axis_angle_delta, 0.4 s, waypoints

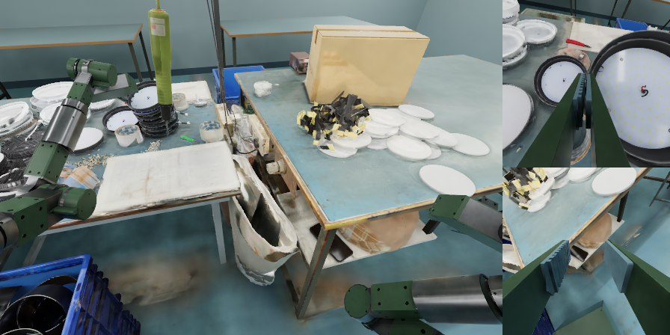R 458 -413 112, 70 -15 -70, -44 -86 -26, 41. L 971 472 158, 79 11 -60, 25 -96 14, 3. Base. Head 0 40. Camera 135 1 522, 77 0 -64, 1 -100 0

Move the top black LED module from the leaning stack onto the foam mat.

right gripper: 4.0
left position: -0.5 -0.2 1.1; rotation: -0.64 0.76 -0.08 0.3; gripper: 0.0
base: 0.0 0.0 0.0
